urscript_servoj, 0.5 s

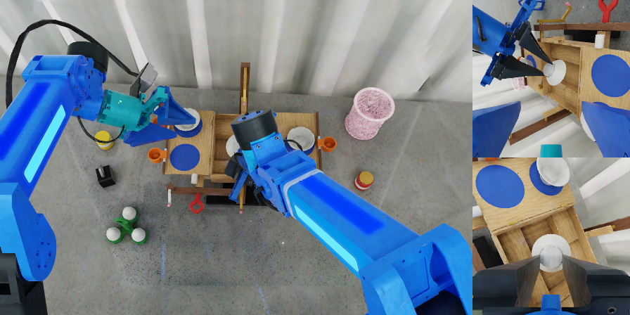R joints 29 121 79 -9 3 137, 478 -8 132, 58 23 -78, 79 -42 46, 27. L joints 0 139 120 -64 54 -2, 488 104 195, 6 -81 -58, 4 58 -81, 70. Camera 145 4 802, 42 0 -91, 1 -100 1
servoj([0.4998, 2.1179, 1.3858, -0.1485, 0.0486, 2.3958]) # right
rq_move(172) # right
servoj([0.0082, 2.4276, 2.0874, -1.1172, 0.9394, -0.0381]) # left
rq_move(43) # left

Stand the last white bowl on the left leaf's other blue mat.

servoj([0.4677, 1.9862, 1.0032, 0.4970, -0.1300, 1.8122]) # right
rq_move(255) # right
servoj([0.0488, 2.3413, 1.8016, -0.8740, 1.2341, -0.2914]) # left
